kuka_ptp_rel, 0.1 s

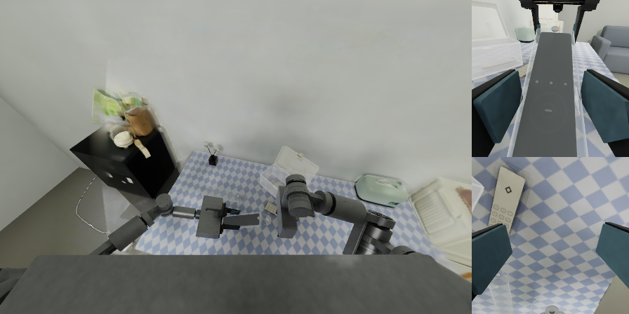R joints 138 -91 18 95 48 -111 -1, 312 -177 120, -1 -5 -100, -99 11 1, 81. L joints -99 -91 129 -75 -83 54 87, 332 -1 107, -5 -97 -23, -100 4 4, 54. Torso joints 12. Base. Camera 72 -3 764, 68 0 -73, 0 -100 -1

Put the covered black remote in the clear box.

R: PTP_REL {A1 0.23, A2 -0.94, A3 -0.28, A4 -1.27, A5 -0.01, A6 0.48, A7 0.00}
R: GRIP(81.4)
L: PTP_REL {A1 -1.00, A2 1.24, A3 5.13, A4 -4.45, A5 8.80, A6 -1.97, A7 -10.91}
L: GRIP(44.2)
